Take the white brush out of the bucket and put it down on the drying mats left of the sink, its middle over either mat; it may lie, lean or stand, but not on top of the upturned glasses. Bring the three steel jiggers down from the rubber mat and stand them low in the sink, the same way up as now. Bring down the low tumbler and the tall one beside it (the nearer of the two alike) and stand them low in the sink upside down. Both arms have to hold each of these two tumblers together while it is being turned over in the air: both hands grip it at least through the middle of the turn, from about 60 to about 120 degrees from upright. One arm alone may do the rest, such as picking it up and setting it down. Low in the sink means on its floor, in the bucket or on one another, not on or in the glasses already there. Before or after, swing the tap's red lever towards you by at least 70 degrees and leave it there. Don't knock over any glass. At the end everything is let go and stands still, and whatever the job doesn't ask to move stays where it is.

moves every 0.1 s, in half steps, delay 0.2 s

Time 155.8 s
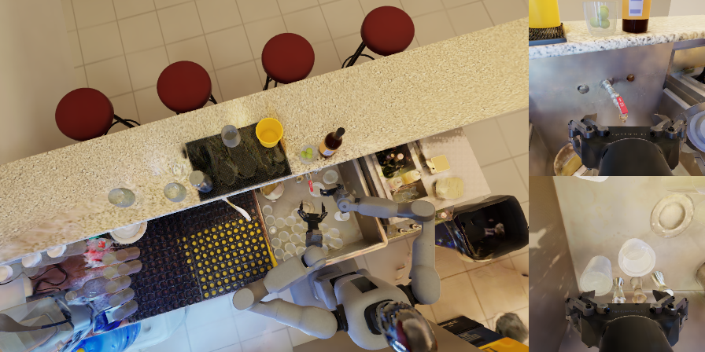C580 R597941314487590541405500470102e687835267 L559857285507547588600500492099e478830171

R502496501 L500490489
R502496501 L502490490
R503496499 L501490492
R503496499 L501490492
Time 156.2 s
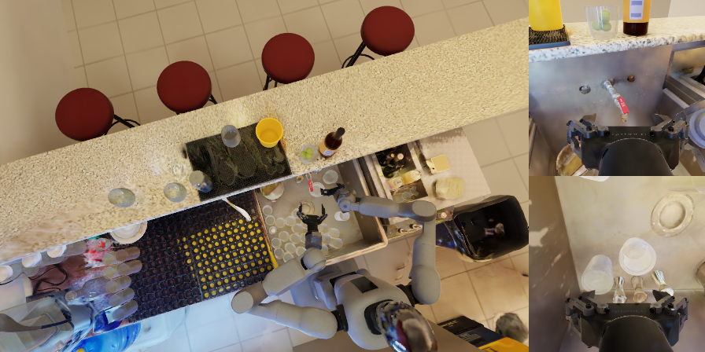C580 R598940314487590541405500470102e687835267 L558855283507547588600500492101e477827168

R503496499 L499490491
R503496499 L501490492
R502496501 L501490492
R502496501 L501490492
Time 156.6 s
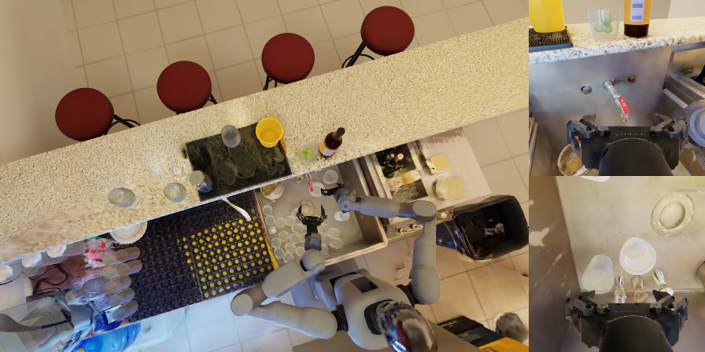C580 R598939314487590541405500470102e688834267 L558853282507548588600500492101e476826167

R502496501 L501492492
R503496499 L501490492e496482494
R503496499 L501490492e496482494
R503496499 L501492492
